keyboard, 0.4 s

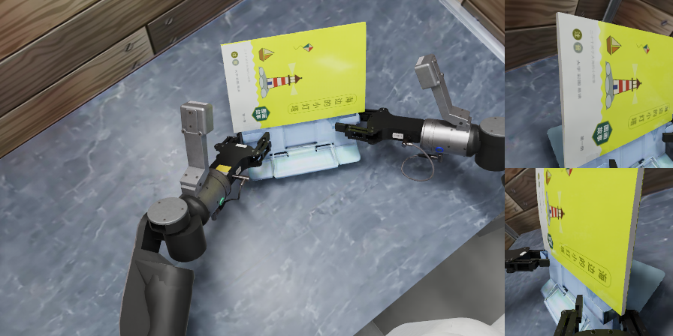R 177 883 384, -89 35 29, 44 51 74, 38. L 0 877 348, 43 50 75, 89 -35 -28, 43. Camera 965, 0 95 31, 100 0 0

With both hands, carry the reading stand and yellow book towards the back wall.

R> a19 w8 q3 x38 L> a17 s1 q3 x43
